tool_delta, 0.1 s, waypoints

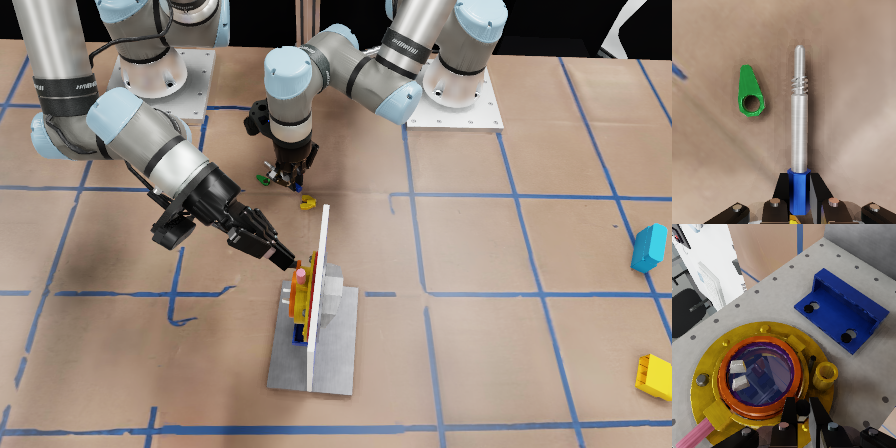R -41 590 270, 76 42 -49, 6 71 70, 11. L -45 792 548, 1 100 -2, 67 1 74, 16. Camera 814, 5 87 49, 100 -6 0

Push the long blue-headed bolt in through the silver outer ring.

R500500499501499501489 L501502503500500500514
